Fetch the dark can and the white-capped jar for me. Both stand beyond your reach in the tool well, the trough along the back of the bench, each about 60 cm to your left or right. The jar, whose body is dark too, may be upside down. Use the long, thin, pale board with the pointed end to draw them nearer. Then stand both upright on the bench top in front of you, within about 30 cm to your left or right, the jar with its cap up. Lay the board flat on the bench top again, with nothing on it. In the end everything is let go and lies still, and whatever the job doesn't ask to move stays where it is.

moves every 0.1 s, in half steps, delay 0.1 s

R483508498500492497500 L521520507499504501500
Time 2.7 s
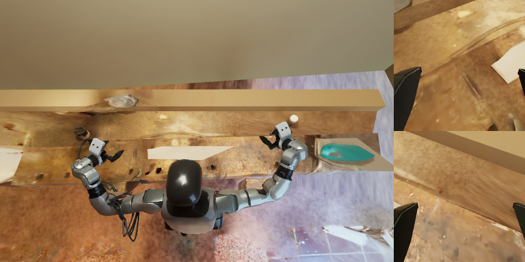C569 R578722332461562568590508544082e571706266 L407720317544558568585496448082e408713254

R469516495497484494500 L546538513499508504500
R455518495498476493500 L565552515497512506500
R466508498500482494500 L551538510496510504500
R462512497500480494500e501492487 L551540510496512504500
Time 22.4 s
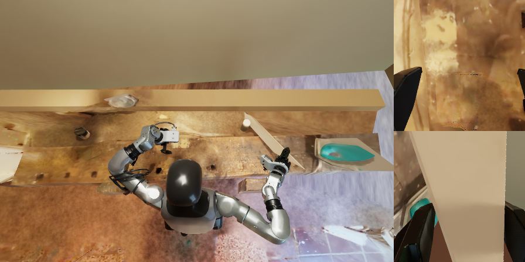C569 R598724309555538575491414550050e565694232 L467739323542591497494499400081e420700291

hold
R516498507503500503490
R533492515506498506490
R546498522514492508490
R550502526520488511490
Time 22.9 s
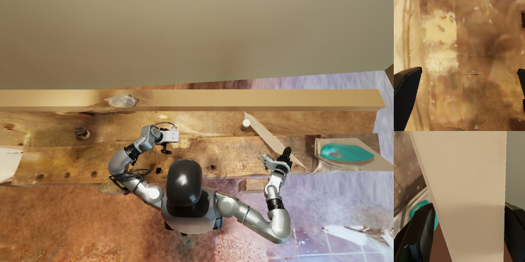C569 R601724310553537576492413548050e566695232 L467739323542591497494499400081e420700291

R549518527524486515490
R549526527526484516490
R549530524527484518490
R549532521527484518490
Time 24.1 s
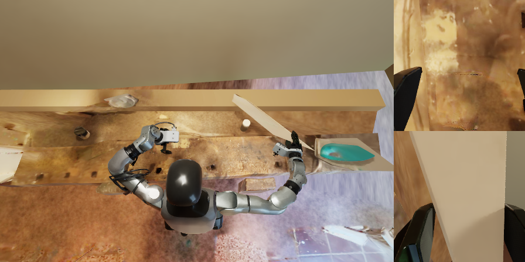C569 R606730334510534594517407532050e572707257 L467739323542591497494499400081e420700291

R451510528476482519490
R430504538474476525490
R427508533471476525490
R426512523467476523490
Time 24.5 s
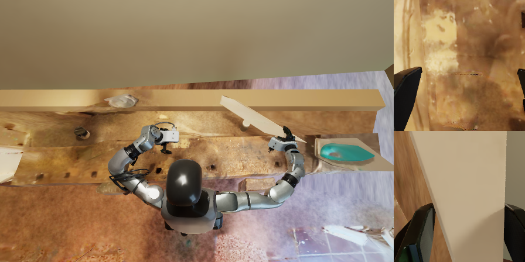C569 R595732339493548587523415548050e571708263 L467739323542591497494499400081e420700291

R423514517465476522490
R421516508465478522490
R419518503467478521490
R443506501479484513490
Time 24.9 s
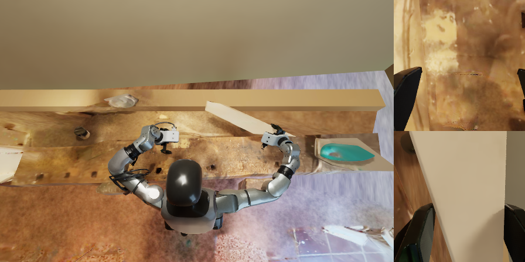C569 R582737341475564573525432569050e570709268 L467739323542591497494499400081e420700291

R442506497479484513490
R436510492473484513490
R445502497480486512490
R443506490480486512490
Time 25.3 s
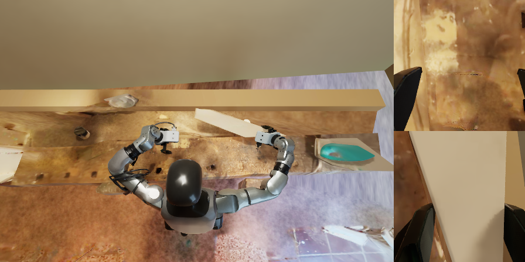C569 R572740340464571560523445580050e570709270 L467739323542591497494499400081e420700291

R437510482475482512490
R446504487482486510490
R447506483479486510490
R441512475473484511490
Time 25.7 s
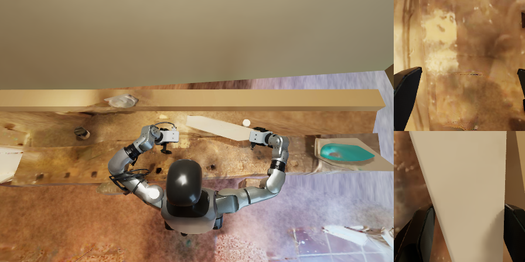C569 R563743337455576547520457588050e569710271 L467739323542591497494499400081e420700291

R453506480480486509490
R450510474478486509490
R447514466472484509490
R453510471479486508490
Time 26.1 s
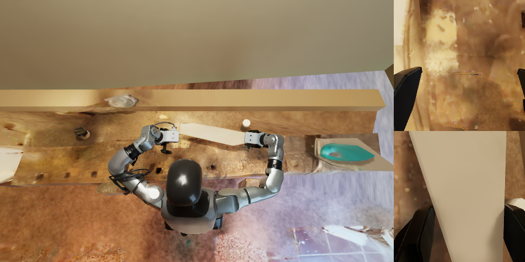C569 R555747331448580529514474596050e569710272 L467739323542591497494499400081e420700291

R457510470479486508490
R461510468480486506490e500484503
R461512466478488506490e502482504
R474504478485492505490
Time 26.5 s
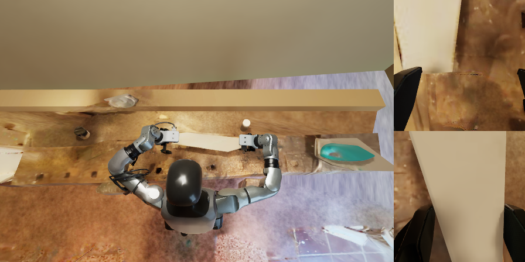C569 R548750325444581514506488599050e569710272 L467739323542591497494499400081e420700291

R478504482487494505490
R481500485490494502490
R480502484490492502490
R483500486492494503490
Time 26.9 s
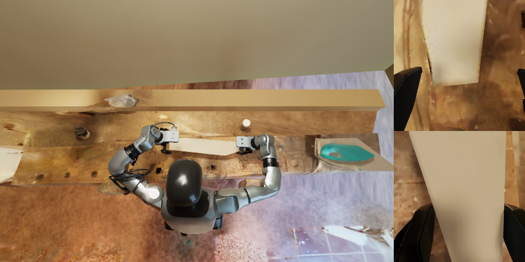C569 R545752322442581505503496600050e569709273 L467739323542591497494499400081e420700291

R486498489493496504490e499484504
R486496492494496503490e499480504
R486500489494496503490
R486502489494496503490
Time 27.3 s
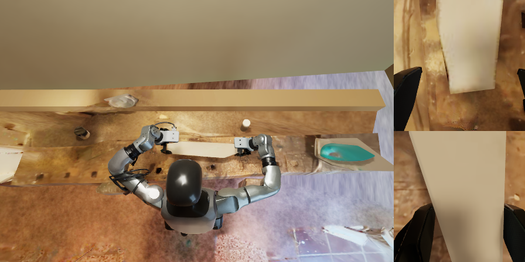C569 R543754319441581499501501600050e569708273 L467739323542591497494499400081e420700291

R491496495496496502490
R496494499
R499492501
R500492503
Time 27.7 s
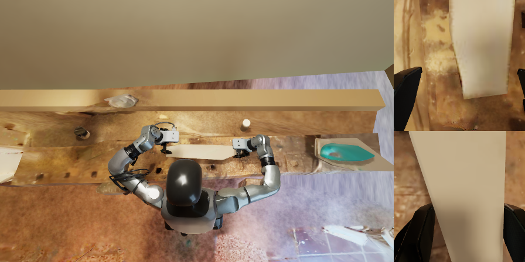C569 R542754318441580496499504600050e569708273 L467739323542591497494499400081e420700291

R502490504
R500490506
R499492504
R499496501
hold
